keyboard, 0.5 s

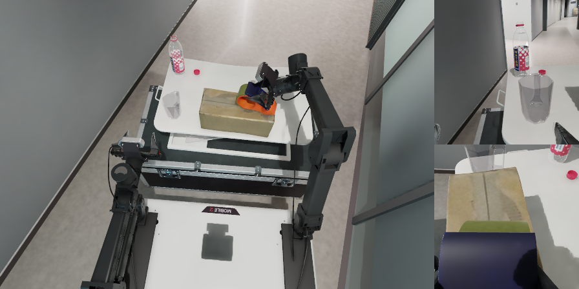R 151 722 626, -78 58 24, 30 1 95, 61. L -268 767 459, 5 -3 100, 100 7 -5, 88. Camera 935, 1 88 48, 100 -1 0

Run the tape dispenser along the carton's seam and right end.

R> d54 r8 s2 i3 q7 j14 x41
